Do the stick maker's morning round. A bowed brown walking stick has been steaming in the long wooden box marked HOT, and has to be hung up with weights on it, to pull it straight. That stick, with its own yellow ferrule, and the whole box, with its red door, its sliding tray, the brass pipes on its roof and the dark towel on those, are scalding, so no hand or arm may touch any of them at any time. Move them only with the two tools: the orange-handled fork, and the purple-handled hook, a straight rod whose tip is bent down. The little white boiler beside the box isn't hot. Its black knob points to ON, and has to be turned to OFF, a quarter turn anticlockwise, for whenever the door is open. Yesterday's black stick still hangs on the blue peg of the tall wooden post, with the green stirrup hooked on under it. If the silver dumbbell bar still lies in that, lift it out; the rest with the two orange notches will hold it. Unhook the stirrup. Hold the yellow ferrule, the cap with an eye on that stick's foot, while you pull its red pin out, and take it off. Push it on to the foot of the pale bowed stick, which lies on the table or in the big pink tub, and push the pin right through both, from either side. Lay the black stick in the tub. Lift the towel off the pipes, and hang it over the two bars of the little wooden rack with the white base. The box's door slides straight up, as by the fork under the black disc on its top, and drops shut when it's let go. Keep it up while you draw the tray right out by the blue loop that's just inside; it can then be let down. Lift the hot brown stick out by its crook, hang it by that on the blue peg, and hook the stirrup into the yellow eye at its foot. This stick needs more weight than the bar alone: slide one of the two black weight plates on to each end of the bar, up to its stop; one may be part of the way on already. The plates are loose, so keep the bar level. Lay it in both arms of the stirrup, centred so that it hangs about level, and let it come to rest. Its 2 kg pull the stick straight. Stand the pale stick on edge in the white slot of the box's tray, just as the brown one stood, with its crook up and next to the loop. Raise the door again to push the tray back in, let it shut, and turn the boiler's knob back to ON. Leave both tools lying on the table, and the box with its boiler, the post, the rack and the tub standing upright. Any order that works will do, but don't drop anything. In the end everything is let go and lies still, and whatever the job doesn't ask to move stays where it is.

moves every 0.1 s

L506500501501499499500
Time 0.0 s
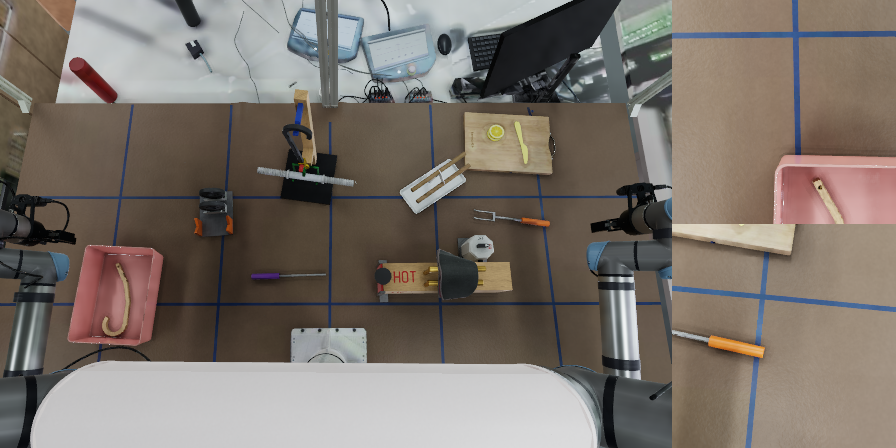C576 R708800318506599510599493507087 L288806311502600500600498499088

L512499501502497498500
L531498504505493494500
L547497505508489491500
L567496508512484487500
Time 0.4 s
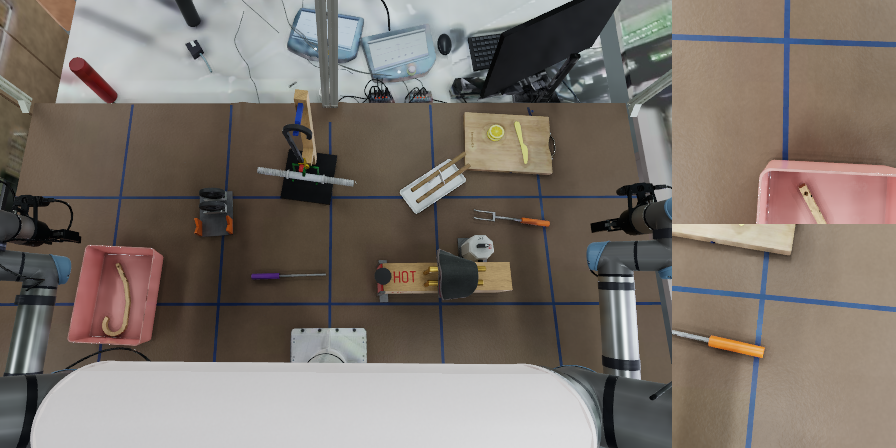C576 R708800318506599510599493507087 L292806312504600503600496502088

L583495509514480483500
L592494510516478481500
L598493509516477480500
L601492509517477479500
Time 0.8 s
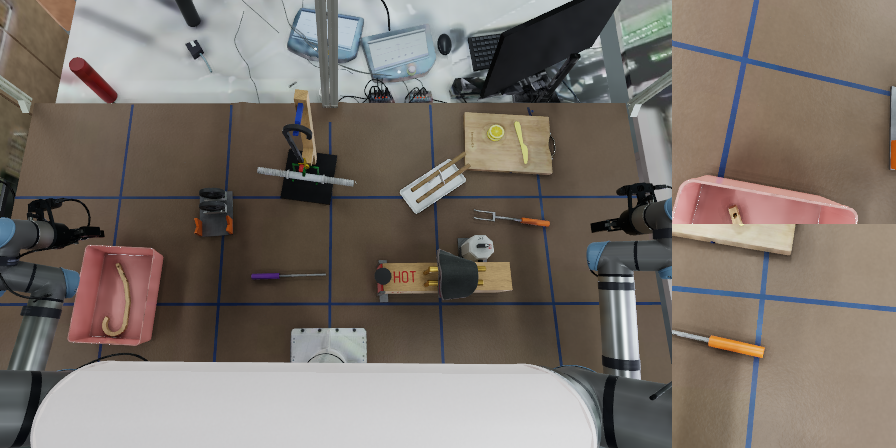C576 R708800318506599510599493507087 L315805315517597519596479520088

L604491509517476479500
L608491510518475478500
L612491511519474477500
L615494514519474476500
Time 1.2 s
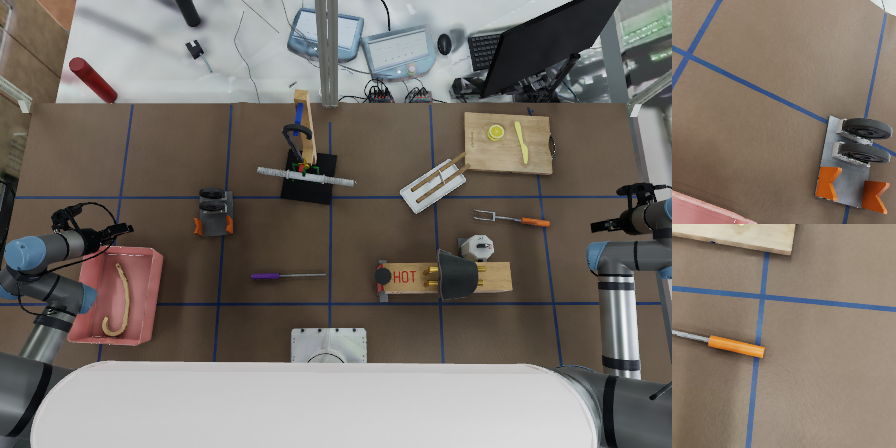C576 R708800318506599510599493507087 L340803318526589538586461534088

L617496517519474476500
L617501520519474477493
L616505523519474478493
L614511527518475480490
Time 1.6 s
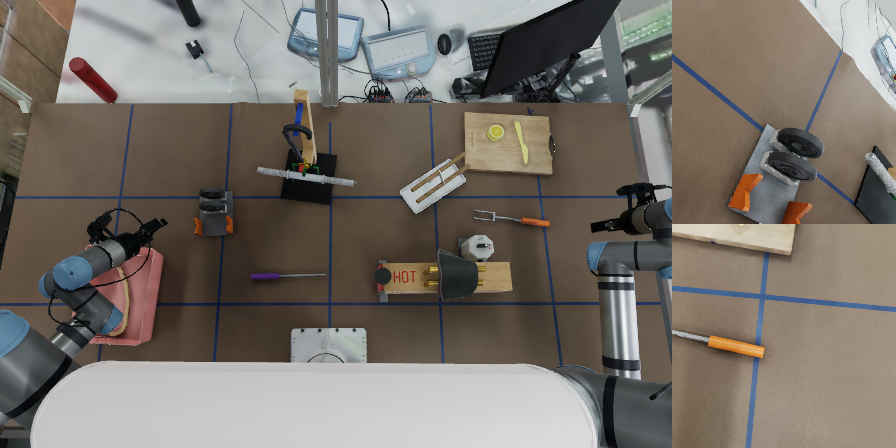C576 R708800318506599510599493507087 L367804323530576557568441543086

L613516530517476482490
L610523533516477484491
L607528535515478486494
L605533538514479488491
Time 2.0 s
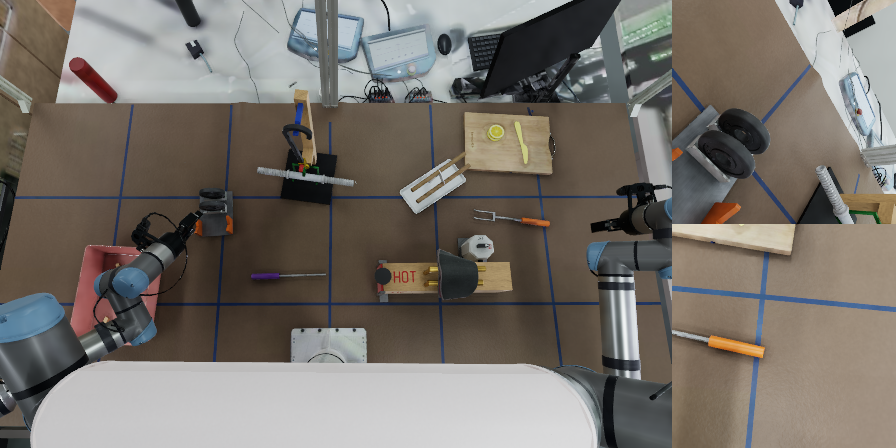C576 R708800318506599510599493507087 L394809331527563573550426545077

L602538540514480489492
L601540542513480490488
L600541543513480490490
L599542544513480491487
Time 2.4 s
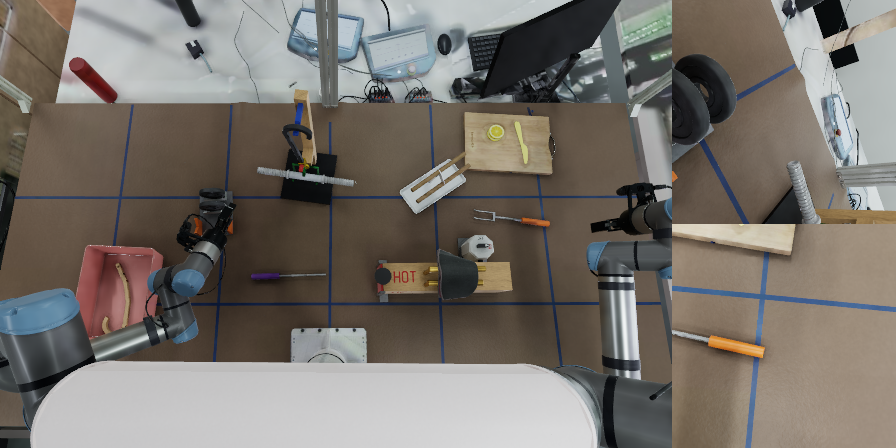C576 R708800318506599510599493507087 L418819341519552583536418544069

L599542544512480491490
L599542544512481491487
L599542545512481491490
L599542545512481491487
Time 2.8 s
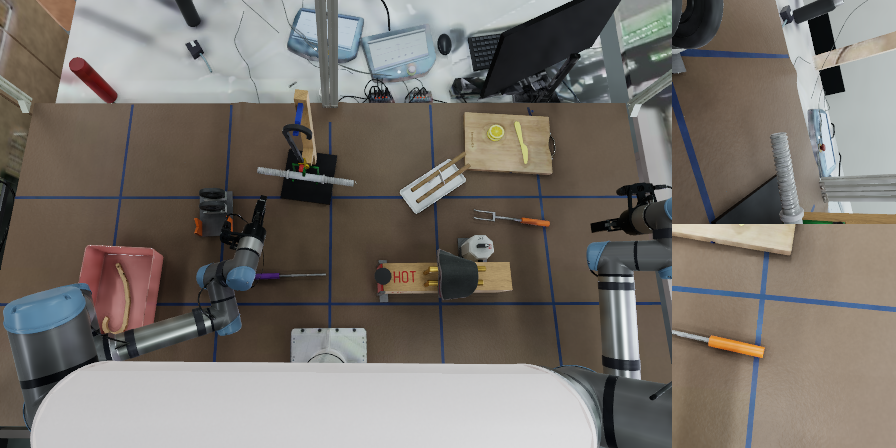C576 R708800318506599510599493507087 L442830352508543590522411540058

L599541545513481491490
L591538541512482492489
L584534537511483493491
L566526529508487494492
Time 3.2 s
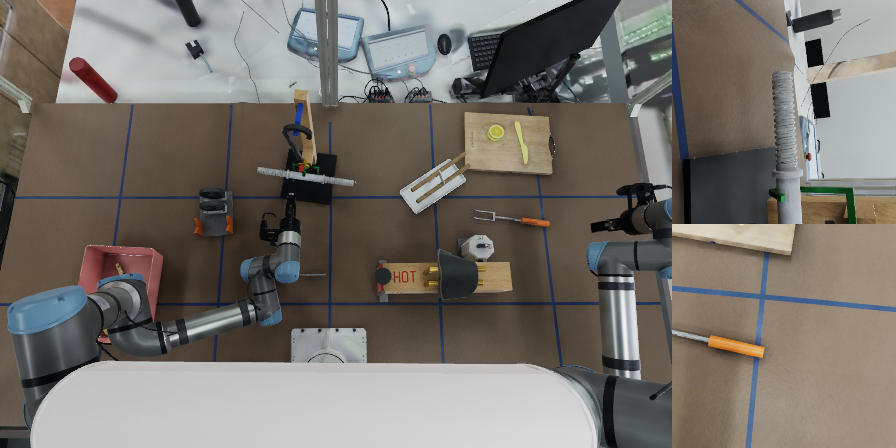C576 R708800318506599510599493507087 L464840362497534594510406534049

L550520522506490496495
L533512514504494497500
L519507508502496498500
L510504504
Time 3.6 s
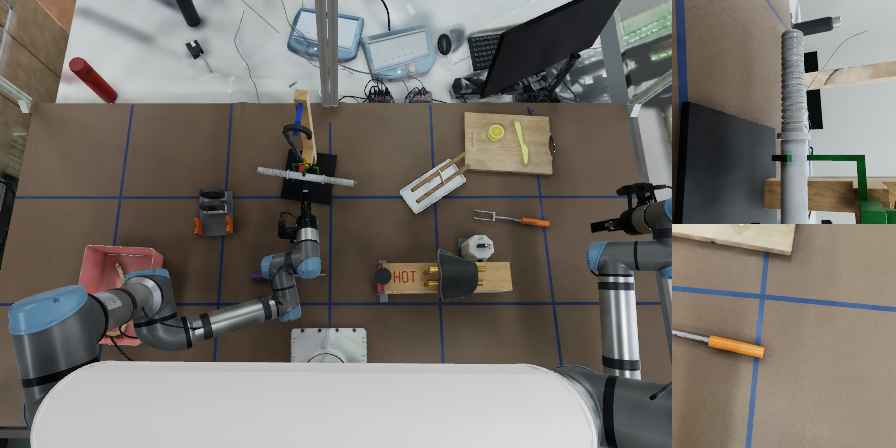C576 R708800318506599510599493507087 L473843366492530595505405531045

L505502502
L503501501
hold
hold
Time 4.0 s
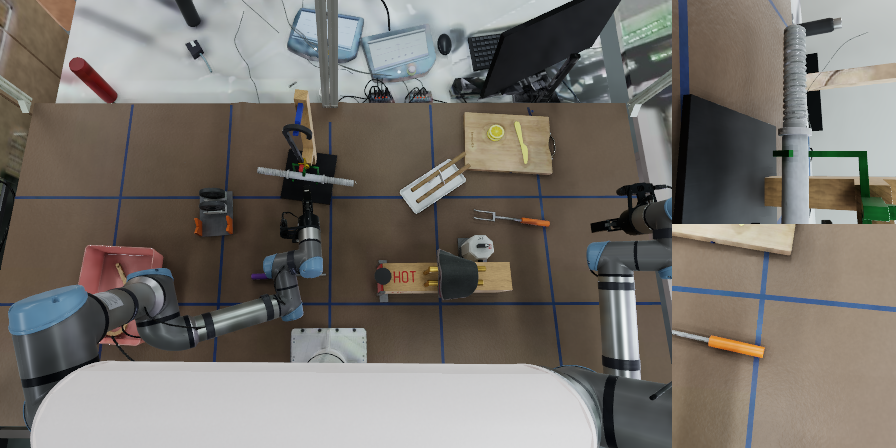C576 R708800318506599510599493507087 L474844366491530595504405530045

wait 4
L499502507
L498504515
L497507530501501500500
L495510545
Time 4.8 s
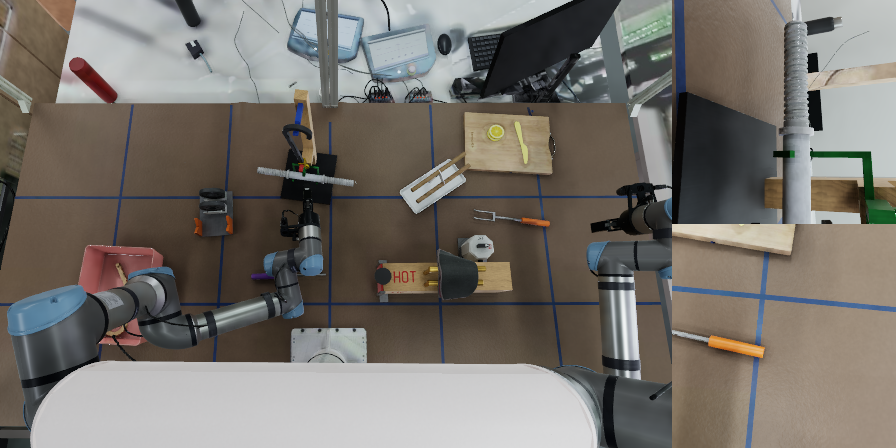C576 R708800318506599510599493507087 L474845369491530595505405530045

L495510545
L495510541
L497506529
L498504518
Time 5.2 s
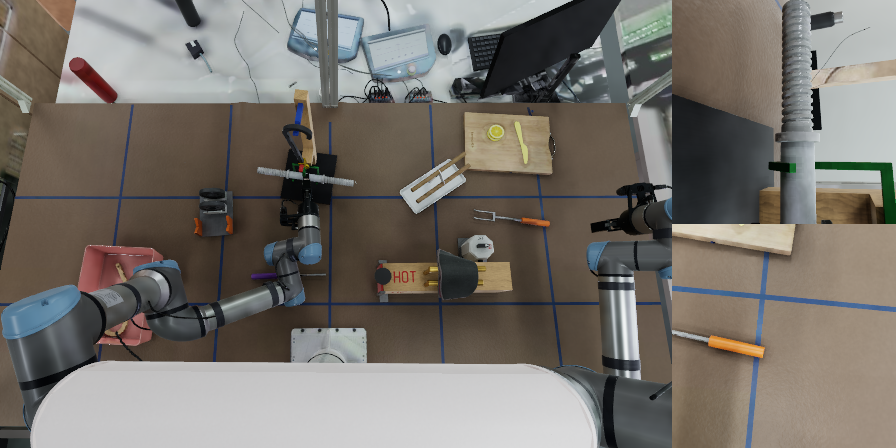C576 R708800318506599510599493507087 L473847378492529595505405530045

L499502510
L499500506
L499500503500500500460
L499499502500500500460
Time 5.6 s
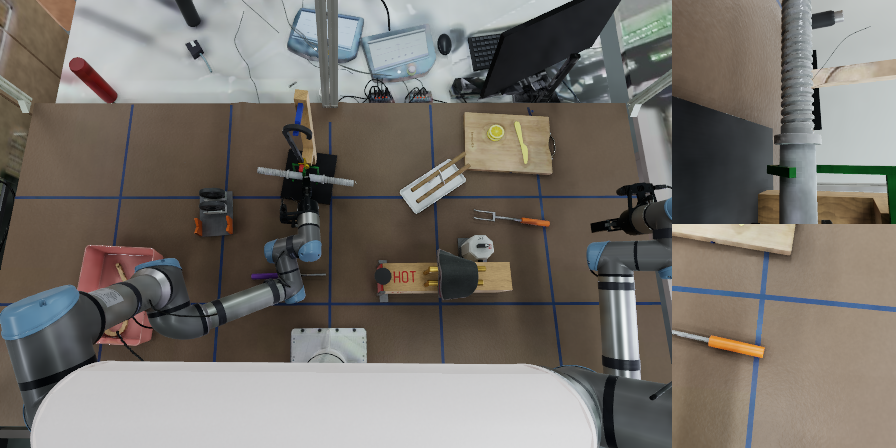C576 R708800318506599510599493507087 L473848381492529595505405530045

L500499501500500500460
hold
L500500499500500500464
L499503497499500501475
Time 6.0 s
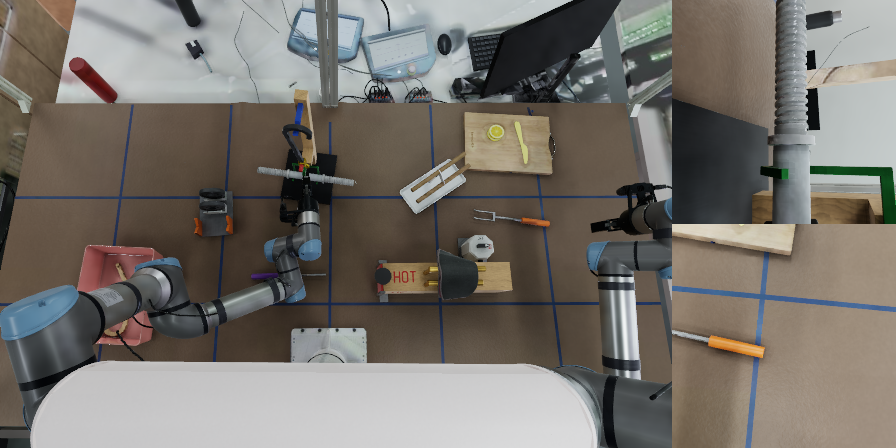C576 R708800318506599510599493507087 L473847382492529595504404529025

L499503497499500501475
L499503497499500501475
L499503497
L499503497
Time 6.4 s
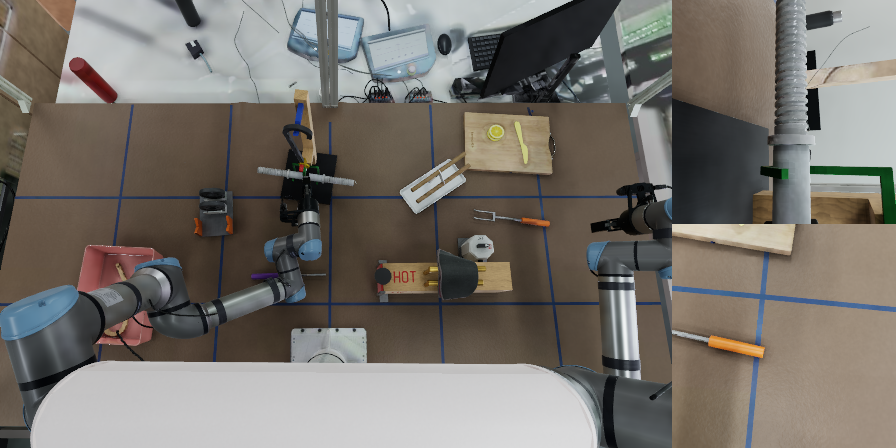C576 R708800318506599510599493507087 L473847381492529595505405529025

L499503498
L499503498
L500503498
L500503498
L500503498
L499501496
L499498495
L499494493
L499490492
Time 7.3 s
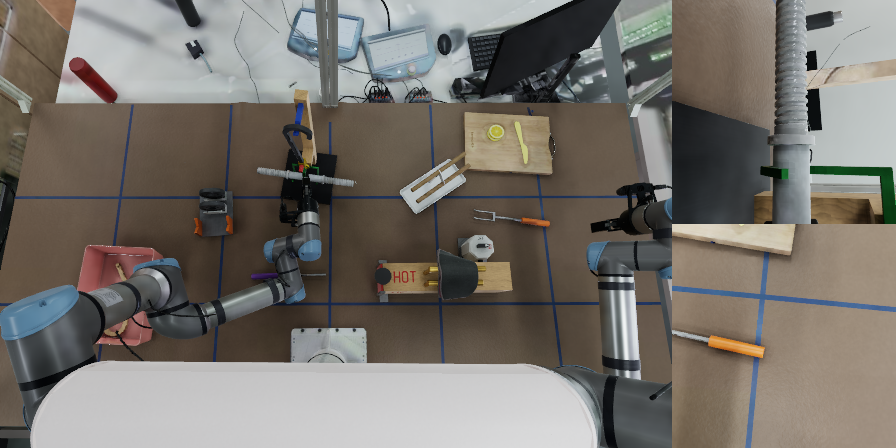C576 R708800318506599510599493507087 L473847381491529595505405530025

L499486491
L500483491
L500483492
L500485492
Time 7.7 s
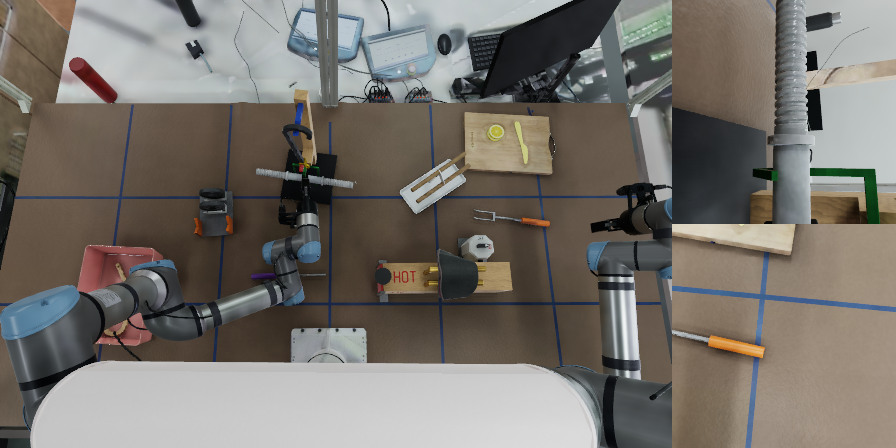C576 R708800318506599510599493507087 L473844379491530595506405531025

L499488490
L499491487
L498494478
L497495471
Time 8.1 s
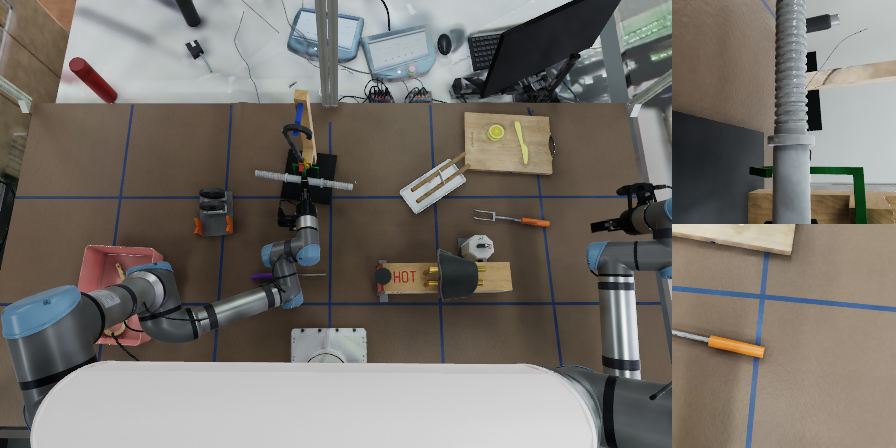C576 R708800318506599510599493507087 L472842375491530595506405531025

L497496470
L497496471
L498496479
L499496486
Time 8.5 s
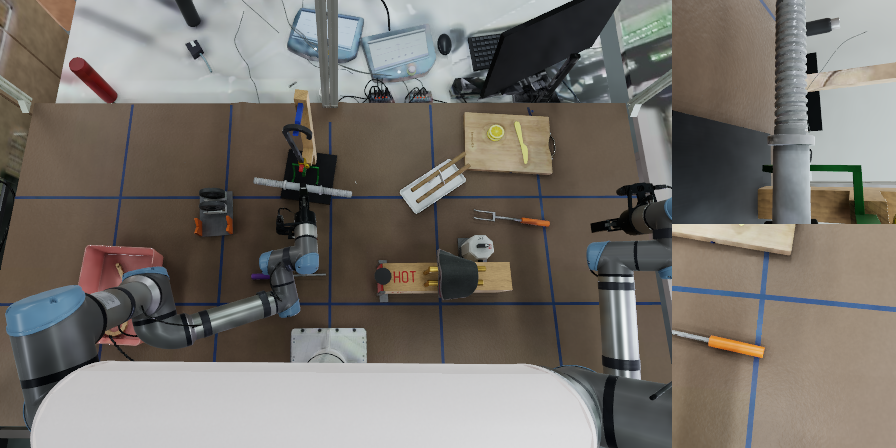C576 R708800318506599510599493507087 L471842369491530595506405531025

L500496492
L500497496
L500497498
L500498500
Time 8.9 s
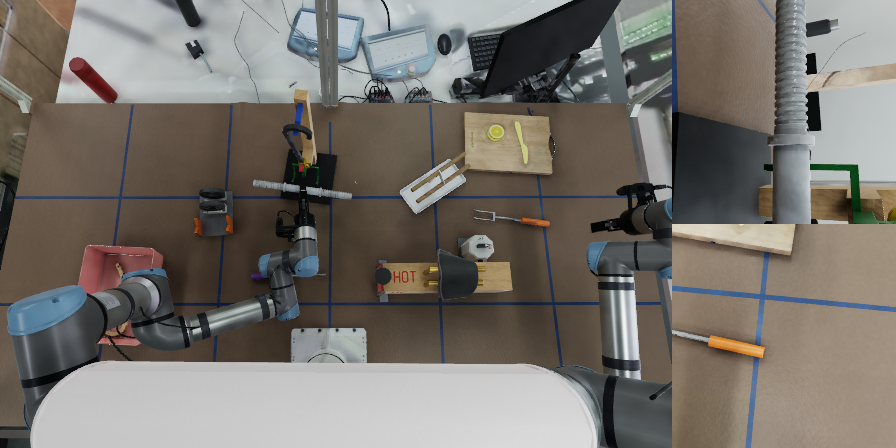C576 R708800318506599510599493507087 L471842367491530595505405530025

hold
hold
hold
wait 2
L500500497
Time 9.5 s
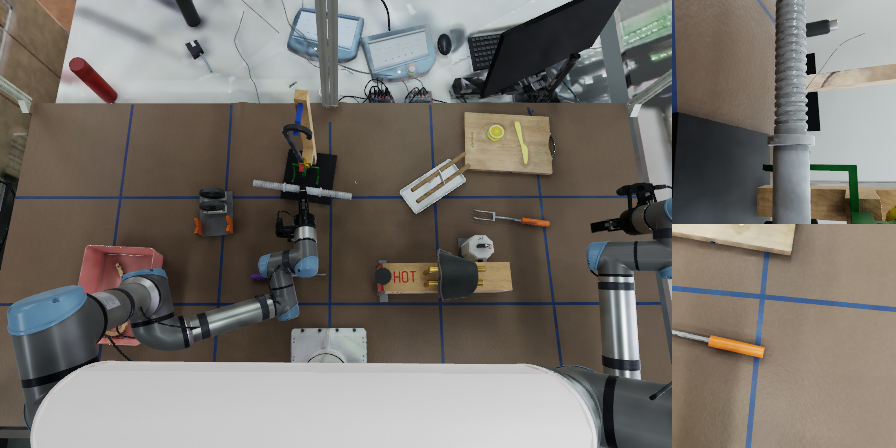C576 R708800318506599510599493507087 L471841367491529595505405530025

L499498492
L498496479
L496494466
L490493450
L485490438
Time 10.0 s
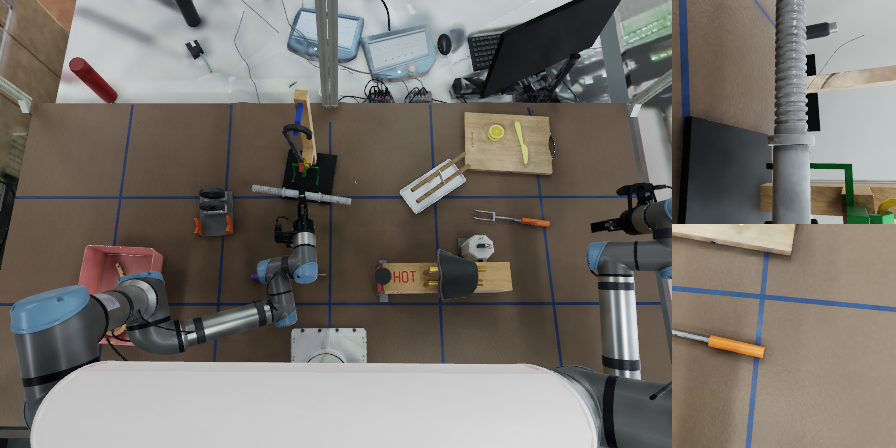C576 R708800318506599510599493507087 L470840360491529595505405530025

L470490438499498500490
L457489440498497501490
L438491453496495501490
L423492464494494502490
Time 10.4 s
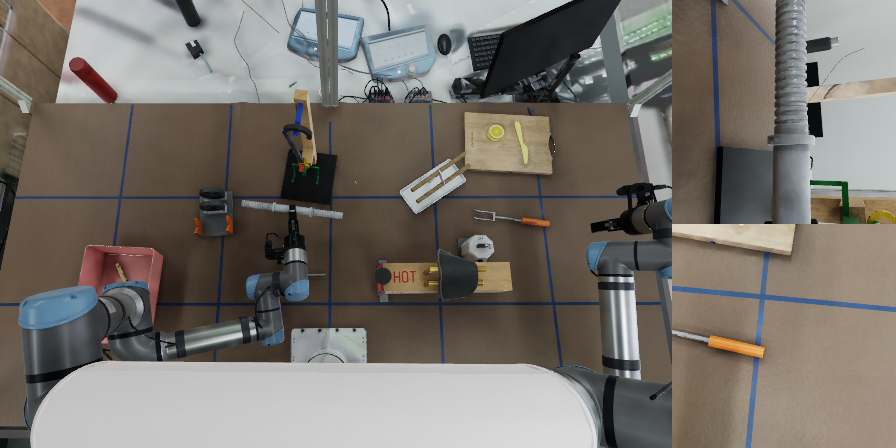C576 R708800318506599510599493507087 L460838347489531595505405531025

L412493475493493502490
L405494481492493502490
L402494485492493502490
L400494488492492502490
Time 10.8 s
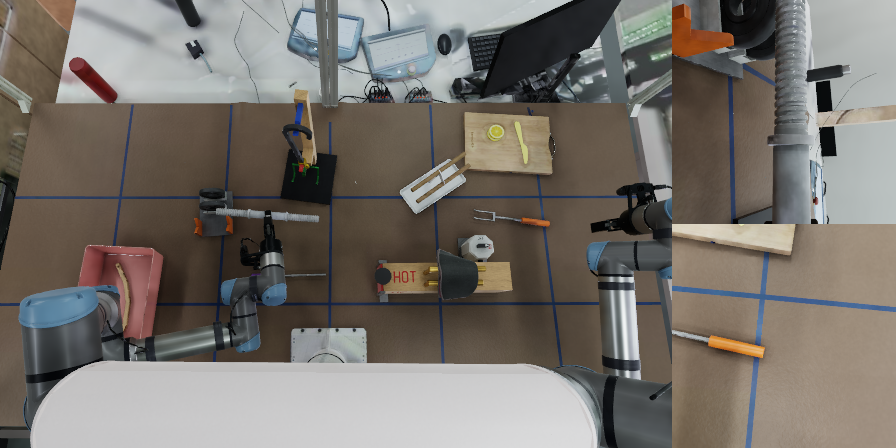C576 R708800318506599510599493507087 L439837342483536592504407537025

L399494489492492502490
L399494490492492503490
L401495490492492503490
L402495490492492503490
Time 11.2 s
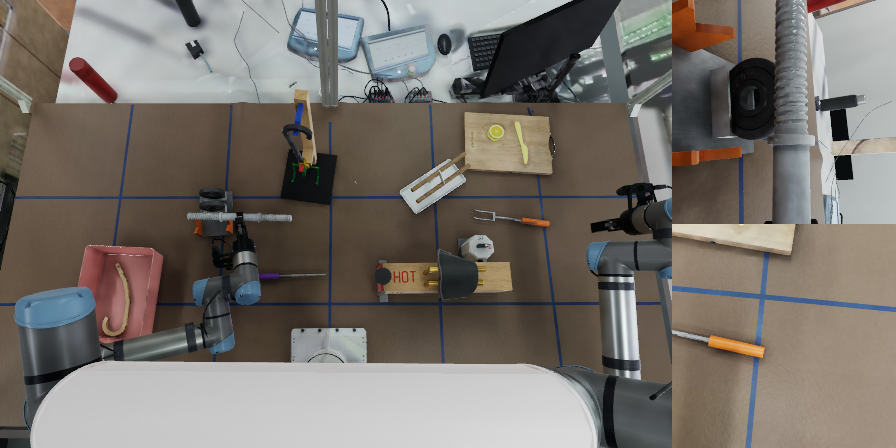C576 R708800318506599510599493507087 L415835340477542588503410544025

L412497490493493502490
L422500491494494502490
L439508493495495501490
L454517494496496501490
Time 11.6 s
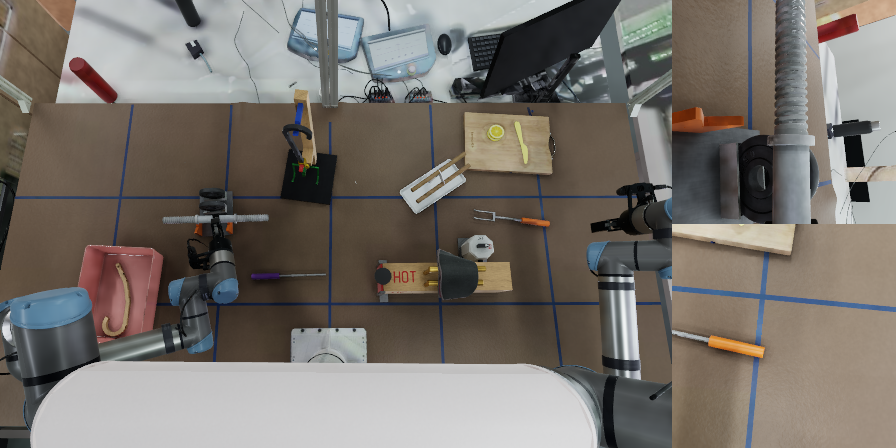C576 R708800318506599510599493507087 L396836338471546584503413548025

L469527496497498501490
L481536497
L488535498
L493532498
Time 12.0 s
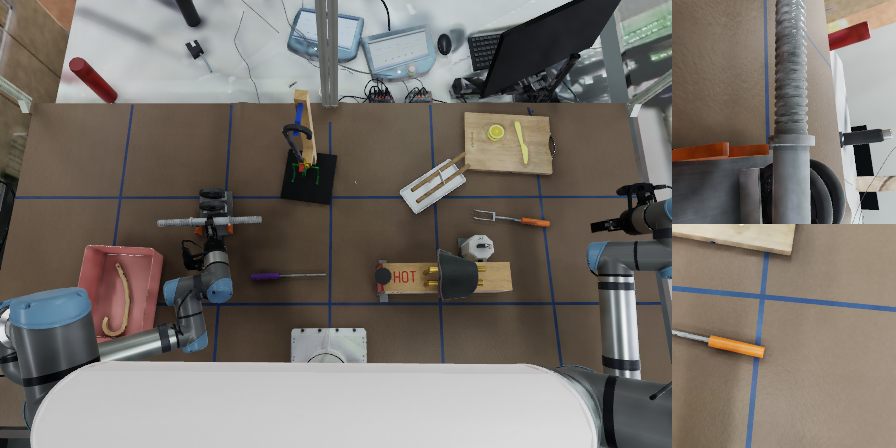C576 R708800318506599510599493507087 L390843338470547583503413550025

L498522498
L499514498
L499508499
L499504499
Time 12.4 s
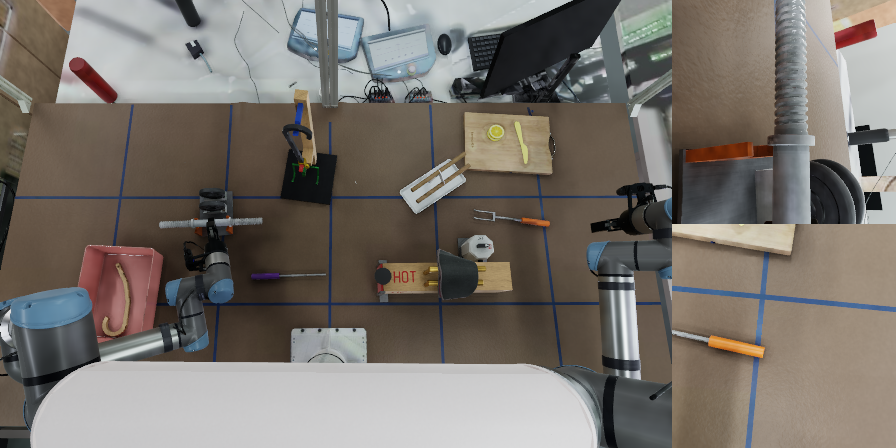C576 R708800318506599510599493507087 L390847338470547583503414550025

L499502499
hold
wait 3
L499502499500499499490
L499505498501498498490
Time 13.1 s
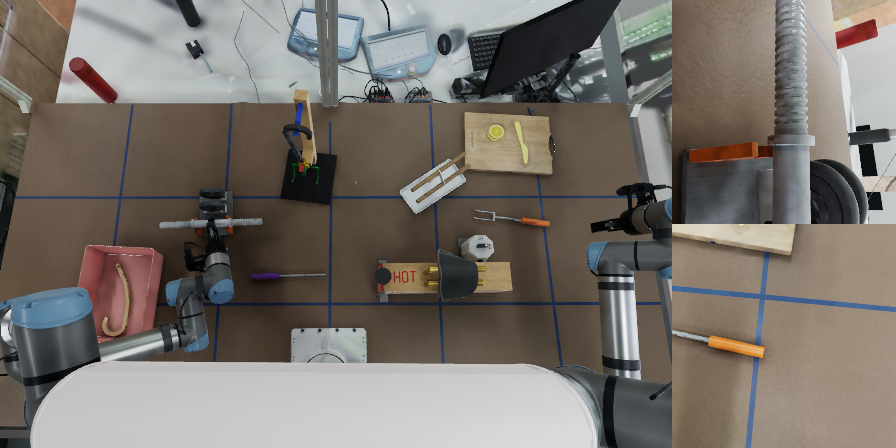C576 R708800318506599510599493507087 L389847337470547583502414550025

L499506498
L498506498
L497505499
L496503499
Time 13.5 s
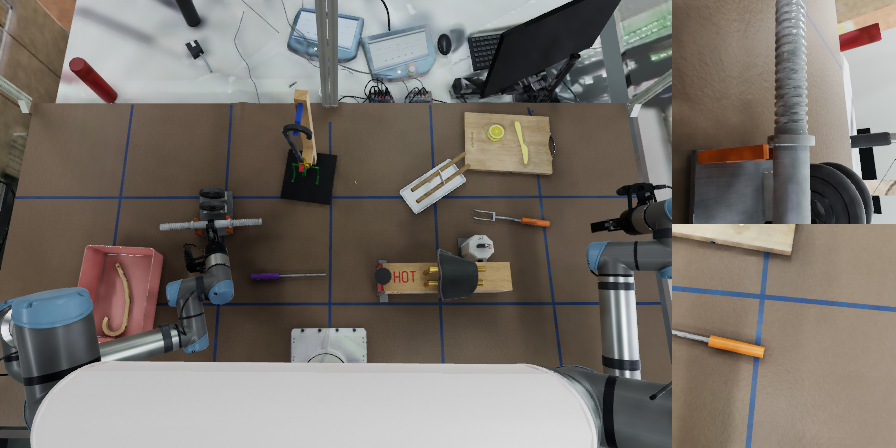C576 R708800318506599510599493507087 L389849337469547583500413550025

L496502499500500499490
L495502499500500498490
L495503500500500497490
L496504500500500495490
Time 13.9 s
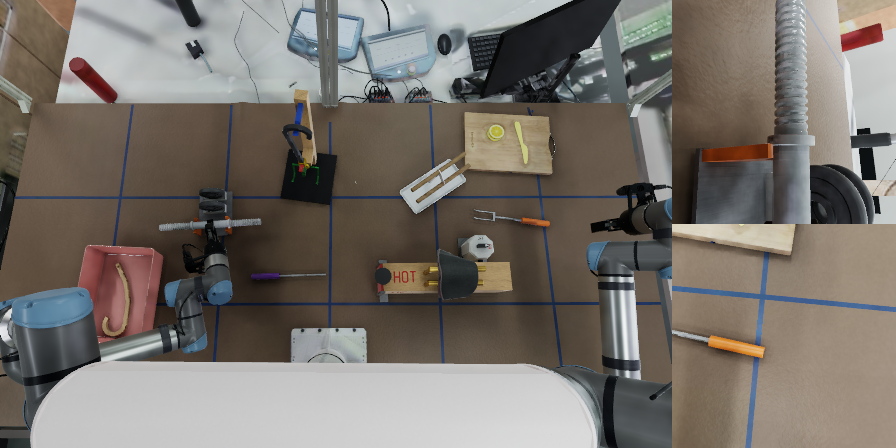C576 R708800318506599510599493507087 L388849337470547583499413549025

L497504500500500495490
L497504500500499495490
L498503500500499496490
L498502501
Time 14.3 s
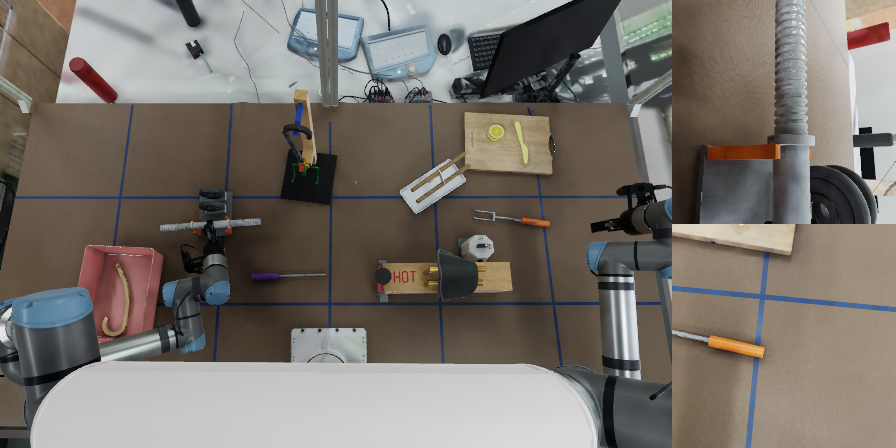C576 R708800318506599510599493507087 L388850337472548583495413549025

L498502500500500499519
L498502500500500499519
L498502500499500500519
L499502500499500500519
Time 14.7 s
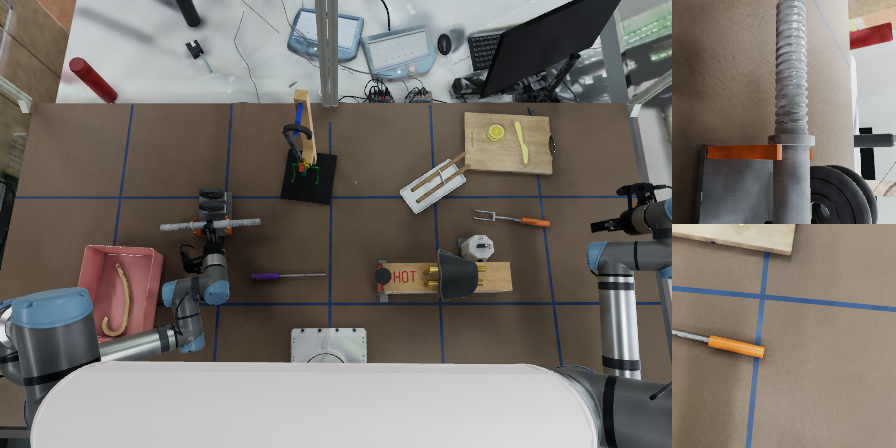C576 R708800318506599510599493507087 L388850337473549583494413549026

L499501500499500500518
hold
hold
hold
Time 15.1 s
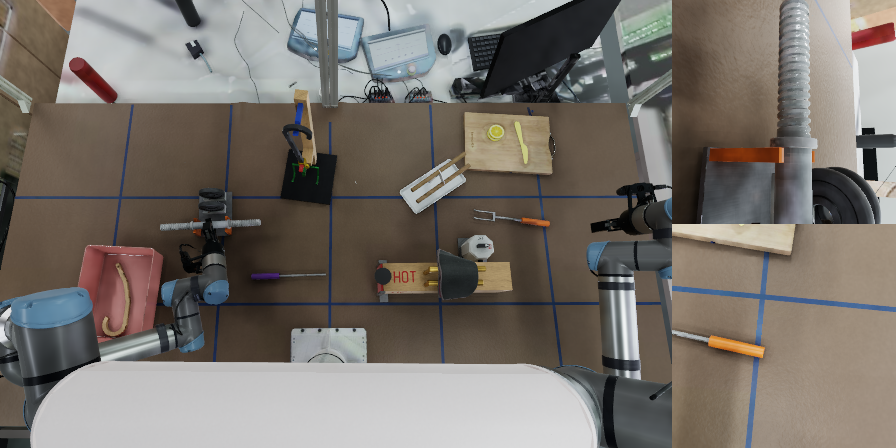C576 R708800318506599510599493507087 L387850337472549583494413550044

L502497495
L504494490
L509486477
L514479465
L521475464501502503500
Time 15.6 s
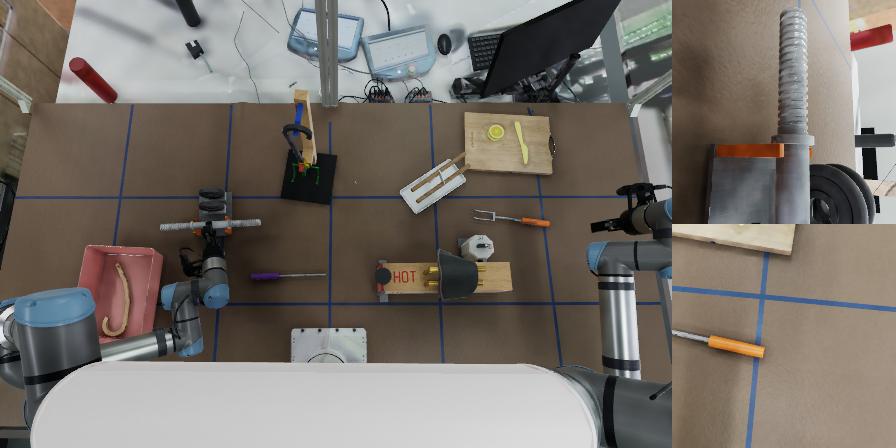C576 R708800318506599510599493507087 L389848332472549582495414550044

L526473466501504506500
L536475481500509512500
L544477494500513518500
L558479512500520526500
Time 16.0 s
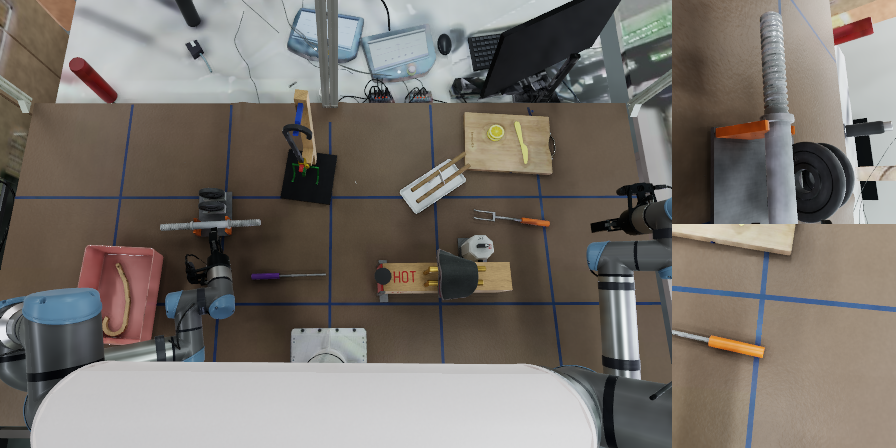C576 R708800318506599510599493507087 L396842327473547584506413550044

L571480526500525533500
L579480536500528538495
L584481542500530541495
L585481545500531542493
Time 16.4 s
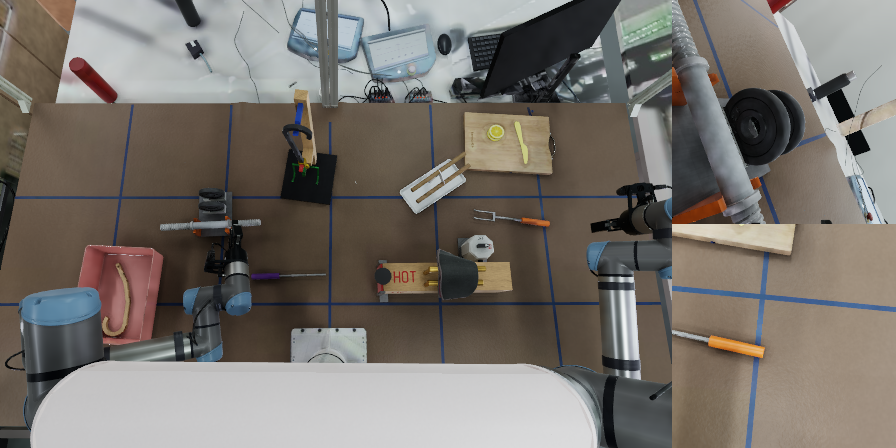C576 R708800318506599510599493507087 L414838334480540589541421545043

L585481545500531543490
L584481545500530542494
L583481544500530542500
L583481545500530542495
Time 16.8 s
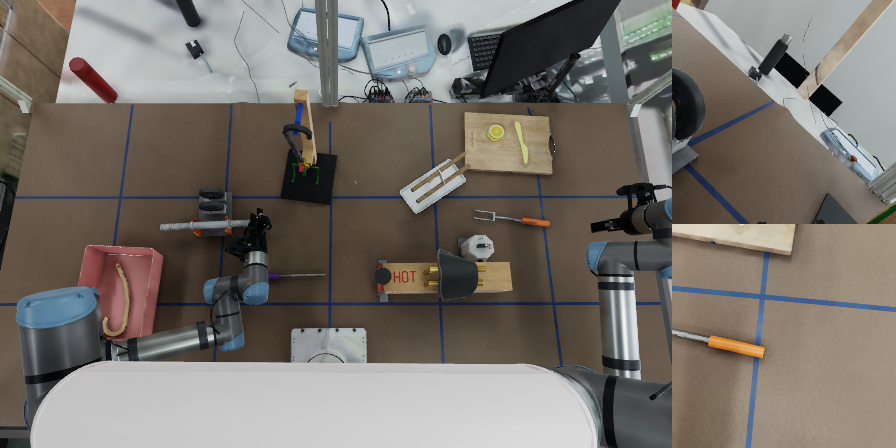C576 R708800318506599510599493507087 L434834345491535593576442529035

L584481545500531542500
L585482545499531542500
L586482545499531543500
L578483541500529539500
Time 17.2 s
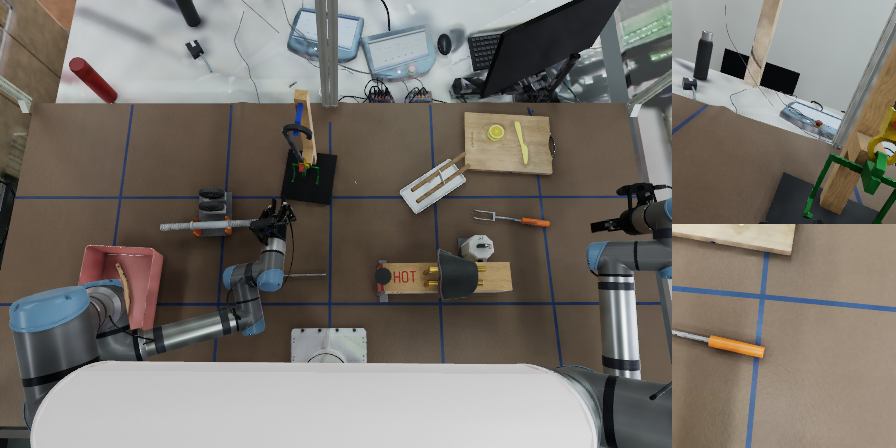C576 R708800318506599510599493507087 L454830355503535594596473507033

L571484537500526535500
L555487529500520527500
L542490522500515520500
L527493514500510513500
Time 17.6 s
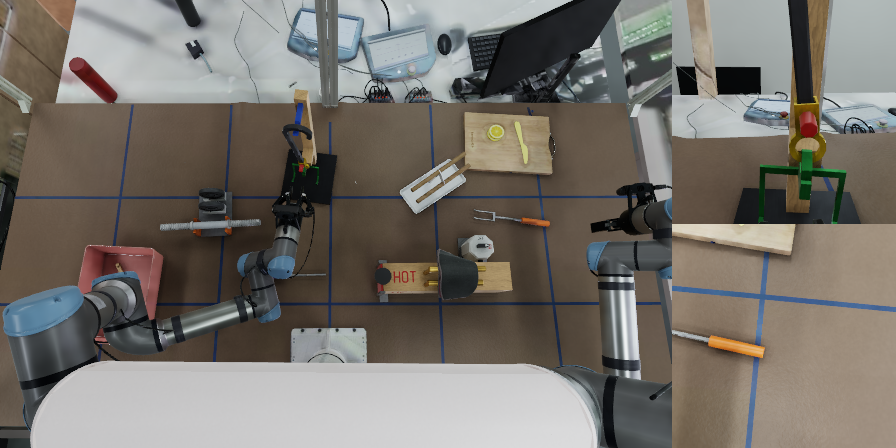C576 R708800318506599510599493507087 L469827362511536593599498489033

L517496508500506507500
L509498504500503504500
L505499502
L503499501
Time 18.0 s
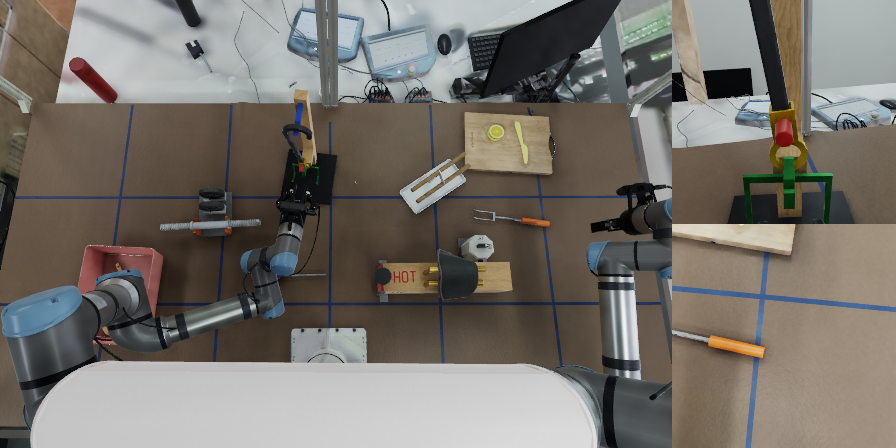C576 R708800318506599510599493507087 L471826364513537592599503485033

L502499501
hold
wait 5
L500503506
L501505513
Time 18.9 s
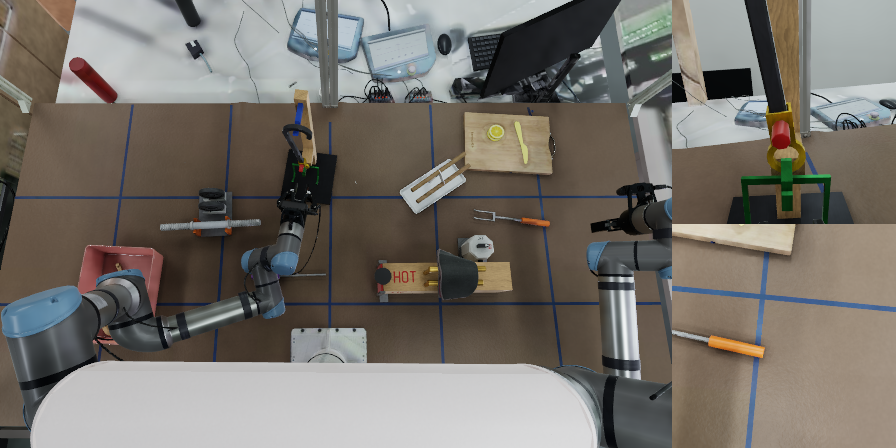C576 R708800318506599510599493507087 L472826364512537592599503485033

L503510527
L504515538
L504515538
L504514535
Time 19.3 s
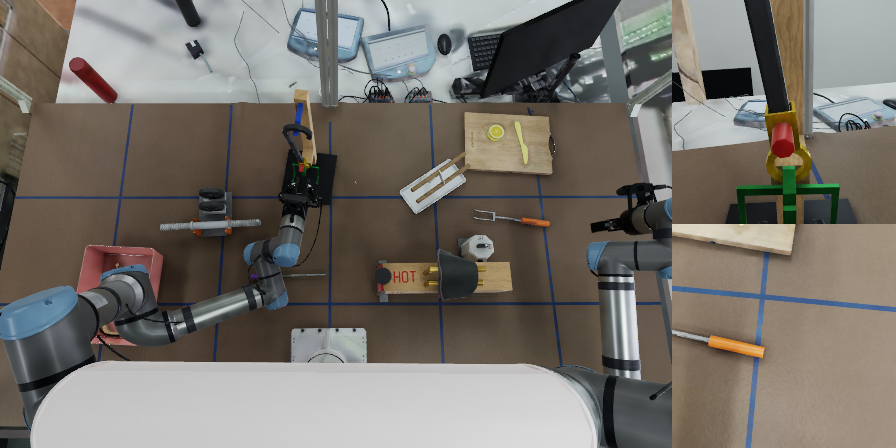C576 R708800318506599510599493507087 L473829372512537592599503485033

L503509524
L502506515
L501503508
L501501504
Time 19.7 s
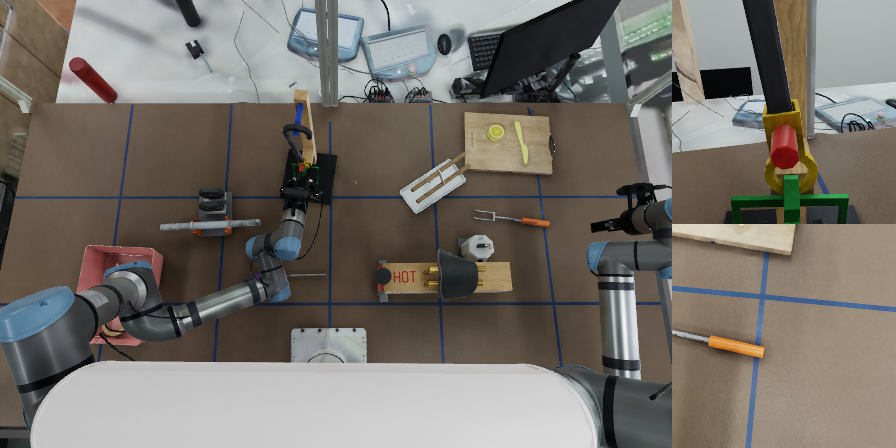C576 R708800318506599510599493507087 L473831377512537592599503485033

L501500502499501500467
L501500501499501500467
L501500500499501500467
hold
